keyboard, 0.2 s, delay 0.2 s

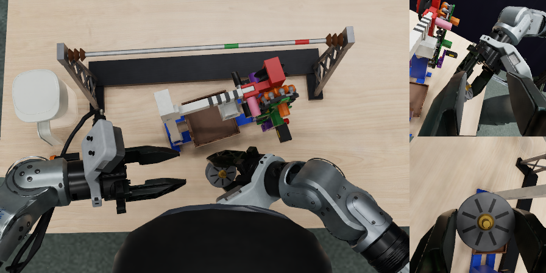R 23 698 75, -69 71 17, -39 -56 73, 46. L -39 589 67, 97 20 14, 21 -40 -89, 37. Camera 821, 0 98 18, 100 0 0

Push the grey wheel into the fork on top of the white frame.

R> w1 x46 L> d2 f22 s5 k6 q4 l3
